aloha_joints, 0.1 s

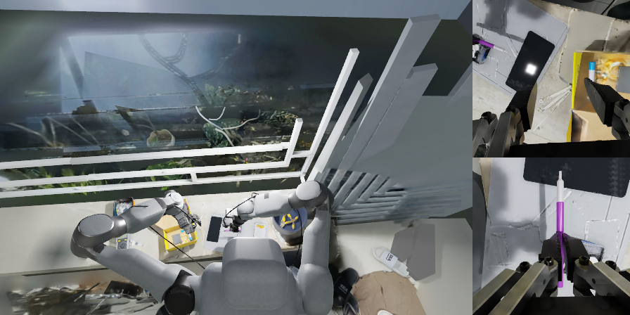R joints 35 80 -103 96 80 -32 -11, 365 79 67, -1 24 -97, 100 7 0, 7. L joints 114 30 -53 -114 4 -23 42, 344 263 155, 0 -22 -98, -45 87 -20, 51. Camera -83 39 1470, 56 2 -83, 4 -100 1
[1.982, 0.518, -0.922, -1.984, 0.070, -0.410, 0.729, 0.51, 0.619, 1.389, -1.793, 1.677, 1.401, -0.555, -0.190, 0.07]

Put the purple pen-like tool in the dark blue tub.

[1.967, 0.510, -0.922, -2.002, 0.062, -0.400, 0.736, 0.51, 0.633, 1.384, -1.788, 1.689, 1.404, -0.559, -0.197, 0.00]
